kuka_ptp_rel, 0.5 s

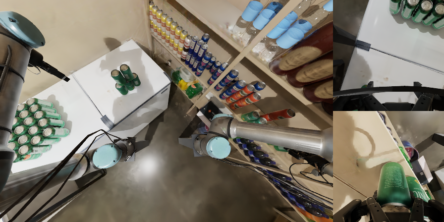R joints -29 -52 86 -105 -60 -126, -56 -954 37, 57 2 -82, -4 100 0, 63. L joints 104 -92 97 -95 -90 47, 430 543 305, 0 0 -100, 55 84 0, 87. Camera 76 2 768, 27 -5 -96, -6 -100 3

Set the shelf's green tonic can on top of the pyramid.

R: PTP_REL {A1 -1.01, A2 -1.20, A3 -0.15, A4 1.89, A5 -0.34, A6 -1.09}
R: GRIP(22.9)
L: GRIP(87.3)
